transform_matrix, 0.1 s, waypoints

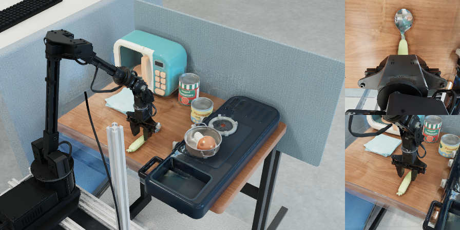R 285 -27 31, 1 0 -100, 7 -100 0, 33. Camera -431 -683 841, 63 48 -61, 61 -79 1
matrix: 0.997 0.072 0.007 0.285 0.072 -0.997 -0.004 -0.027 0.006 0.005 -1.000 0.031; gripper: 0.033

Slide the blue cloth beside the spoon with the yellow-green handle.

matrix: 0.966 0.258 0.026 0.338 0.259 -0.966 -0.007 0.052 0.023 0.013 -1.000 0.051; gripper: 0.039
